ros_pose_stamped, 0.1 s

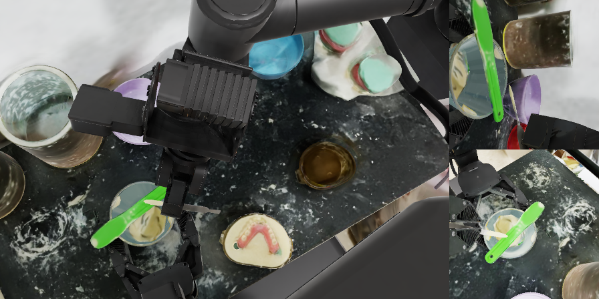R 279 50 125, -16 33 -93, 73 -60 -34, 9. L 305 99 24, 95 -13 -28, -14 -99 0, 87. Camera 163 35 771, 22 -13 -97, -50 -86 0
right_pose: {position: {x: 0.2787, y: 0.0497, z: 0.1255}, orientation: {x: -0.894, y: -0.408, z: 0.002, w: 0.187}}
right_gripper: {position: 0.0086}
left_pose: {position: {x: 0.3047, y: 0.0991, z: 0.0244}, orientation: {x: 0.798, y: -0.057, z: 0.599, w: 0.041}}
left_gripper: {position: 0.0866}

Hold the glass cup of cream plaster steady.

right_pose: {position: {x: 0.2880, y: 0.0139, z: 0.1124}, orientation: {x: -0.897, y: -0.402, z: -0.082, w: 0.163}}
right_gripper: {position: 0.0000}
left_pose: {position: {x: 0.3045, y: 0.0996, z: 0.0242}, orientation: {x: 0.798, y: -0.057, z: 0.599, w: 0.041}}
left_gripper: {position: 0.1079}
